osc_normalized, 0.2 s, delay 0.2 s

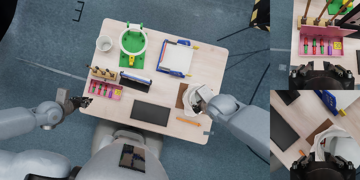R 321 -262 199, 1 0 -100, 76 -65 1, 24. L 209 271 127, 26 -25 -93, 0 -97 26, 26. Camera 273 36 1138, 4 1 -100, 26 -97 0

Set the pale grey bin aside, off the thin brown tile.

[-0.008, 0.011, -0.102, -0.001, 0.001, -0.025, 0.54, 0.000, 0.000, 0.000, 0.000, 0.000, 0.000, 0.50]
